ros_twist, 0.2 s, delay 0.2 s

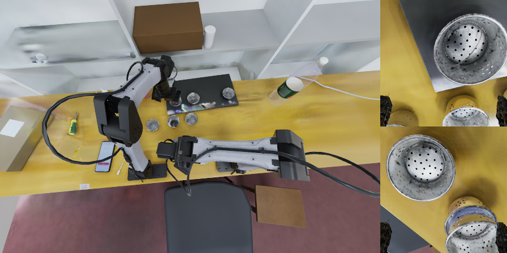R 46 5 97, -2 -3 -100, 78 -63 1, 93. L 360 98 99, 2 0 -100, -23 -97 0, 94. Camera 0 0 700, 32 -1 -95, -9 -100 -2

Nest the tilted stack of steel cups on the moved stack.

right_twist: {linear: {x: -0.001, y: 0.051, z: -0.046}, angular: {x: -0.01, y: 0.01, z: 0.22}}
right_gripper: {position: 0.094}
left_twist: {linear: {x: -0.018, y: 0.037, z: 0.025}, angular: {x: -0.04, y: -0.08, z: 0.01}}
left_gripper: {position: 0.094}
